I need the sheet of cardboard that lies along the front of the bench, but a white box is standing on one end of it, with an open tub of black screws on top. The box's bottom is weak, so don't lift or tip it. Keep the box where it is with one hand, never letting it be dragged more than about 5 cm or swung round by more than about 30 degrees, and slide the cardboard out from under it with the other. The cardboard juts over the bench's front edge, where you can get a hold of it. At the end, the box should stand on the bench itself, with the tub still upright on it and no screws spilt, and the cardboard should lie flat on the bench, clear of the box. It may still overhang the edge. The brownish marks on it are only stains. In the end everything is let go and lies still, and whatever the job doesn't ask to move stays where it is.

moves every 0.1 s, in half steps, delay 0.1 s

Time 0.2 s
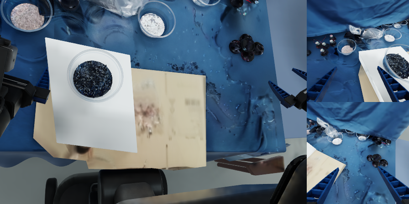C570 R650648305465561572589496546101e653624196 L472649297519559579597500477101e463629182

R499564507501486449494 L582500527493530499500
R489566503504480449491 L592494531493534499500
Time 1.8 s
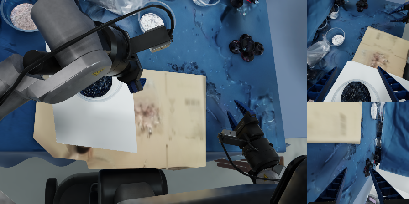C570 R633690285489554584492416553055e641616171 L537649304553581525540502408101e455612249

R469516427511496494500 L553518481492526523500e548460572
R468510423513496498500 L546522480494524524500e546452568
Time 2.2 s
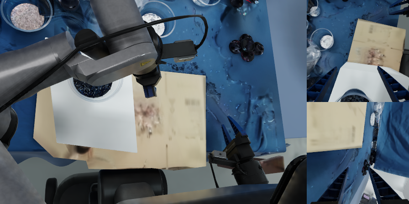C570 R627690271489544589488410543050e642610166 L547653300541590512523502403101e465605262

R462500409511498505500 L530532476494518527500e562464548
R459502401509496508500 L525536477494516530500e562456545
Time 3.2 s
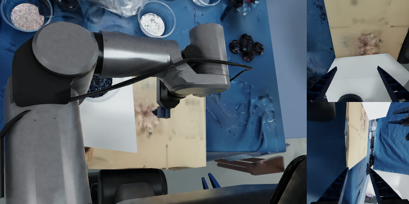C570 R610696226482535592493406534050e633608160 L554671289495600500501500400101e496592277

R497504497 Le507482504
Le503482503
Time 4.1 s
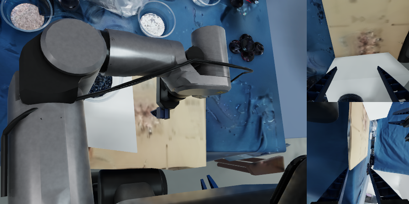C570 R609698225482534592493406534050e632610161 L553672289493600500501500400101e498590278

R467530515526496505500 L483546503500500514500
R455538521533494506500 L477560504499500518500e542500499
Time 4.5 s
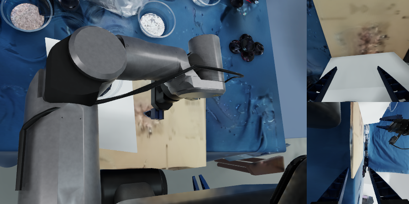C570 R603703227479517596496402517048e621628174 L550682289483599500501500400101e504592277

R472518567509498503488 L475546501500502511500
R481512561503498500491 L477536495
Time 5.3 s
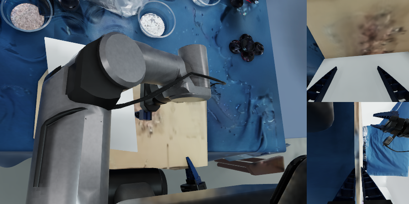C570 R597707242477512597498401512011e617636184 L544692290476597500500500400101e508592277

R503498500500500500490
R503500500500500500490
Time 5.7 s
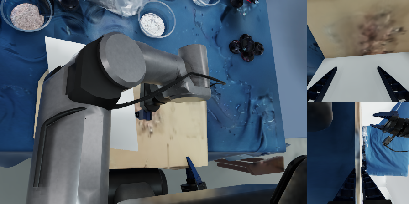C570 R597707242477511597498401511011e617636183 L544692290476597500500500400101e508591277

hold
hold
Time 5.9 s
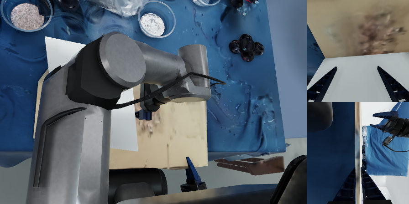C570 R597707242477511597498401511011e617636184 L544692290476597500500500400101e508591277

R510500501500502500490
R518500501500504500490
R530500500499508499490
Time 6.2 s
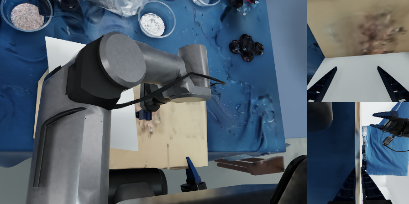C570 R597706242477511597498401511011e617636183 L544692290476597500500500400101e508591277

R537502499499510499490
R541502497499510499490
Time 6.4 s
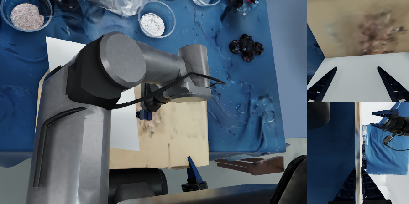C570 R599706242479511597499401511010e618636183 L544692290477597500500500400101e508591277

R542504496499510499491
R544504497500510497491
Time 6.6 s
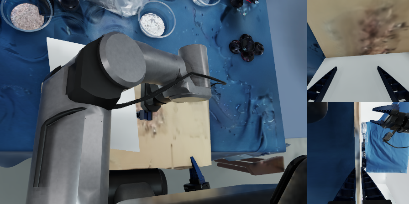C570 R601706242481511598499401511010e618636183 L544692290477597500500500400101e508591277

R541504497498510496491
R538504497499510499491
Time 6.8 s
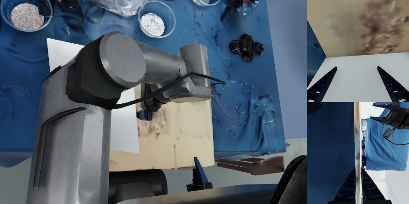C570 R604706242483511598499401511010e618636184 L544692290477597500500500400101e508591277

R542502496499510499491
R541504497499510499491
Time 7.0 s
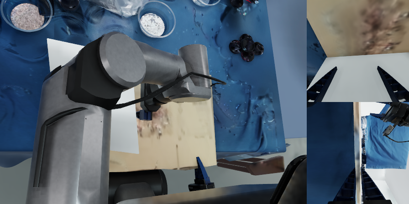C570 R607706242485511598499401511010e618636184 L544692290477597500500500400101e508591277

R541502497499510499491
R544504497497510497491
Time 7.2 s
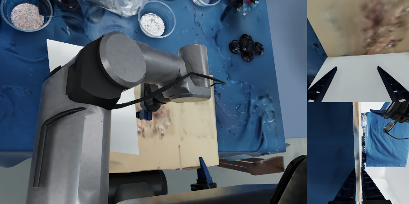C570 R609706241487511599500401511010e618636184 L544692290476597500500500400101e508591277

R541502497497510497491
R542502496499512499491
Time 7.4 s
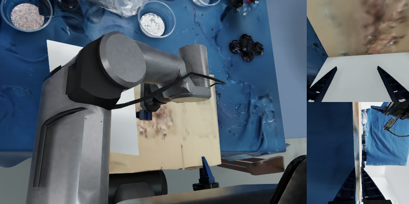C570 R613706242490511599500401511010e619636184 L544692290476597500500500400101e508591277

R544502494499512499491
R542504496497510497491
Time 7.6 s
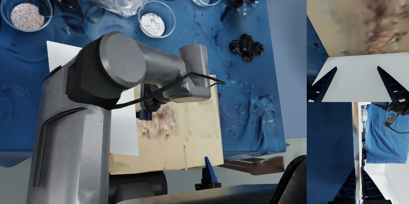C570 R616706242493511599500401511010e619636184 L544692290476597500500500400101e508591277

R541502497499510499491
R544502494497510500491
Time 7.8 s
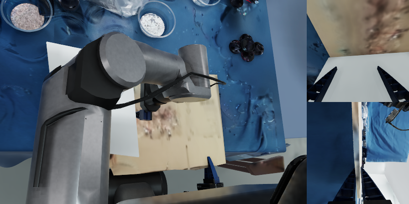C570 R618706242495512599500401512010e620636184 L544692290476597500500500400101e508591277

R541502494497510497491e516496498
R542500493499510499490
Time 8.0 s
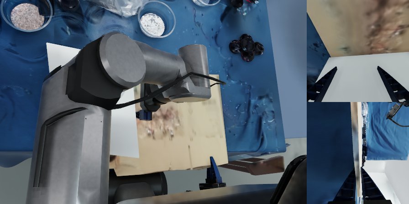C570 R622707241498512599500401512011e620636184 L544692290476597500500500400101e508591277

R534502496499508501491
R535502497499508499490
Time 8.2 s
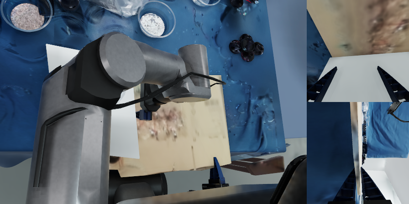C570 R624706241500512599501401512011e622635184 L544692290476597500500500400101e508591277

R541500497499510499490
R545500496499512499490
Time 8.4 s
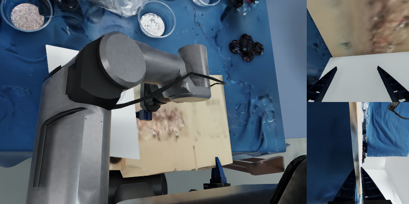C570 R627707241502513599501401513011e622635184 L544692290476597500500500400101e508591277

R539502493499510499490
R538502495499508499491
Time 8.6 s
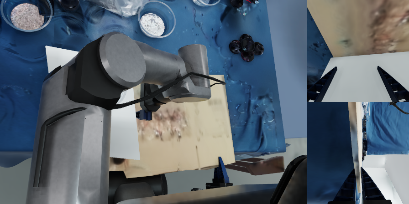C570 R630706241504513599502401513011e622635184 L544692290476597500500500400101e508591277

R542502496499510499490
R534500496499508499490
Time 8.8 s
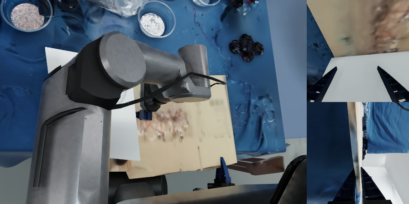C570 R631707241506513599502401513011e622635184 L544692290476597500500500400101e508591277

R534500496497508497490
R541500494497508497490
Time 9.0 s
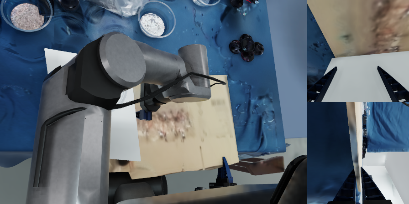C570 R633707241507513599502401513011e623635184 L544692290476597500500500400101e508591277

R535500492499508499490e506500503
R534500493
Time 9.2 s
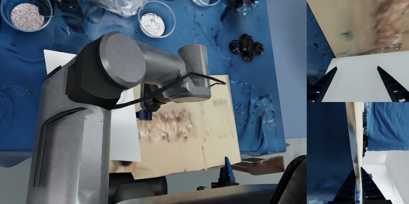C570 R637707241510514599502401513011e624635184 L544692290476597500500500400101e508591277

R535502497
R531502496
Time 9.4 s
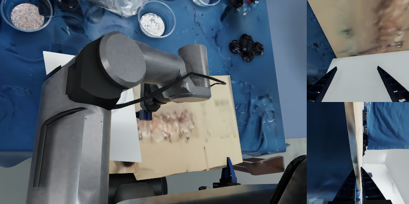C570 R639707241510514599503401513011e624635185 L544692290476597500500500400101e508591277

R531502496494502497490e517490491
R538500495494502497490e525484485
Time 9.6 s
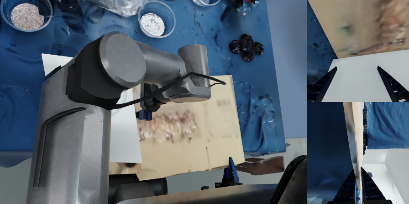C570 R640707241510514598503401514011e625635185 L544692290476597500500500400101e508591277

R534496490
R534502490
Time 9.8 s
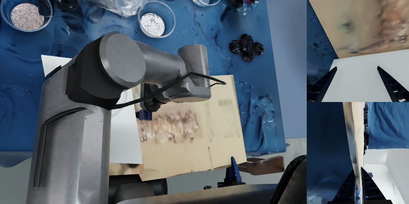C570 R643707241510515598502401515012e627634184 L544692290476597500500500400101e508591277

R538502492497504500490
R530502495496504499490e513492495
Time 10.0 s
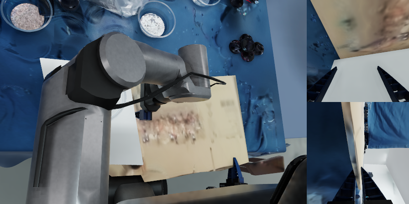C570 R645707241510515598502401515012e628634185 L544692290476597500500500400101e508591277

R532500495
R539500490496504499490
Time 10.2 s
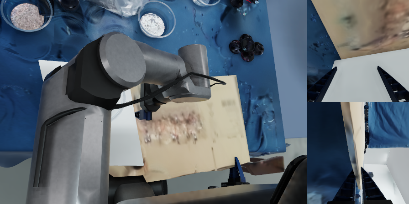C570 R647707241510516598503401516012e629634185 L544692290476597500500500400101e508591277

R534500493496504499490e514492494
R531500493
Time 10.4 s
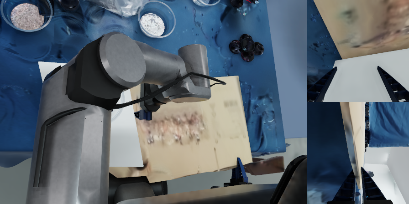C570 R650707240510517598503402517012e630633185 L544692290476597500500500400101e508591277

R535502492496504499490
R531502493494504497490e511492497
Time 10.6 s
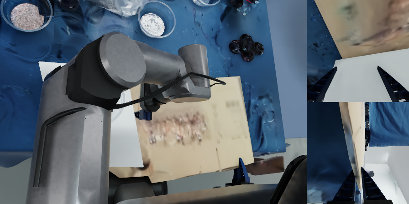C570 R651707240510518598503402518012e631633185 L544692290476597500500500400101e508591277

R531498493
R535500492496502499490
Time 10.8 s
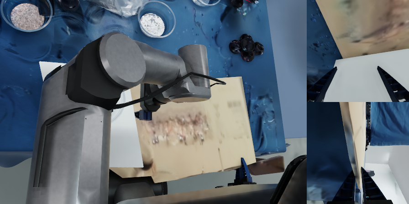C570 R654707240511519597503402519013e632632184 L544692290476597500500500400101e508591277

R530502495
R528500496496502499490
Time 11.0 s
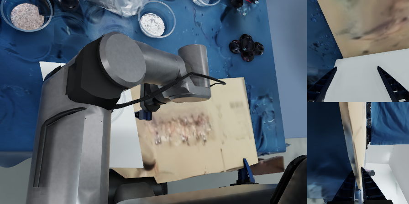C570 R656707240511520597503402520013e633632184 L544692290476597500500500400101e508591277

R532500495
R529500492
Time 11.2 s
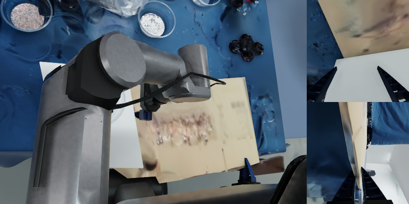C570 R658707240511521597503402521013e634631184 L544692290476597500500500400101e508591277

R527502495496502499490
R530502498494502500490e517488494
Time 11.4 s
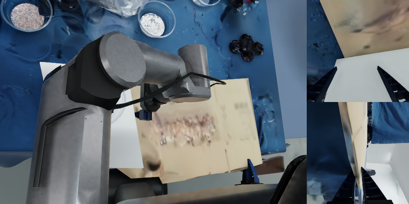C570 R660707239511522597503402522013e635631185 L544692290476597500500500400101e508591277

R527498495
R527500495497502500490
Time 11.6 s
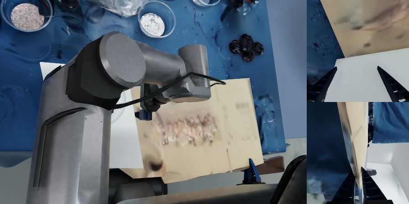C570 R663707239511524597503403523014e636630185 L544692290476597500500500400101e508591277

R531502493494502500490
R527502495e514490497
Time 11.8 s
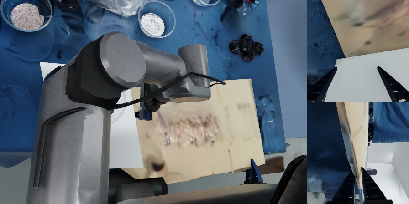C570 R665707239511525596504403524014e637630185 L544692290476597500500500400101e508591277

R527500495494502500490
R530504495493502502490
